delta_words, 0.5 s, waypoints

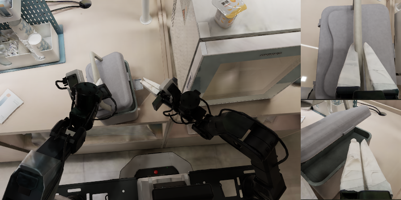R -20 807 341, -78 12 61, 62 -1 79, 0. L -173 782 325, 5 59 81, 91 -36 21, 11. Camera 1018, 0 95 32, 100 0 0

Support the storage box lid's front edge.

R right 0 tipaway 0 L left 20 up 11 near 3 tipaway 3 ccw 1 tipright 9 close 11
